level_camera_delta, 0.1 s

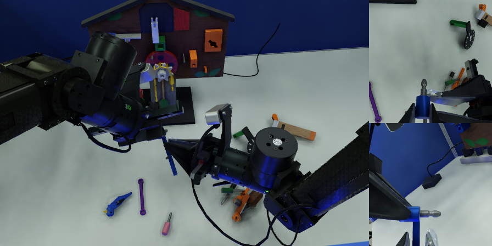R -23 473 381, -92 1 40, 35 50 79, 14. L -47 445 386, 45 80 39, 89 -44 -12, 13. Camera 618, 0 73 68, 100 0 0

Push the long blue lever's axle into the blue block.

R515498494501500501499 L500500500500500500487
